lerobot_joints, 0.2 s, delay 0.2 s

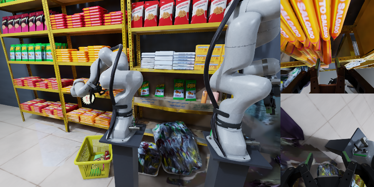R joints -49 -14 0 -157 -26 120 104, 131 -578 682, -50 -1 -87, -64 68 36, 82. L joints 23 62 50 -101 -106 50 60, 475 653 693, 71 -71 0, 0 0 100, 46. Camera -731 19 1032, 93 22 -29, 23 -97 -1
{"right_j1.pos": -48.7, "right_j2.pos": -14.1, "right_j3.pos": 0.1, "right_j4.pos": -157.0, "right_j5.pos": -26.4, "right_j6.pos": 120.0, "right_j7.pos": 104.2, "right_grip.pos": 91, "left_j1.pos": 22.9, "left_j2.pos": 61.8, "left_j3.pos": 49.9, "left_j4.pos": -100.7, "left_j5.pos": -105.9, "left_j6.pos": 49.6, "left_j7.pos": 59.7, "left_grip.pos": 51}

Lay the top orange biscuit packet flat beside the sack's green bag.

{"right_j1.pos": -48.7, "right_j2.pos": -14.1, "right_j3.pos": 0.1, "right_j4.pos": -157.0, "right_j5.pos": -26.4, "right_j6.pos": 120.0, "right_j7.pos": 104.2, "right_grip.pos": 91, "left_j1.pos": 21.6, "left_j2.pos": 61.0, "left_j3.pos": 49.7, "left_j4.pos": -101.9, "left_j5.pos": -106.5, "left_j6.pos": 50.6, "left_j7.pos": 59.5, "left_grip.pos": 36}
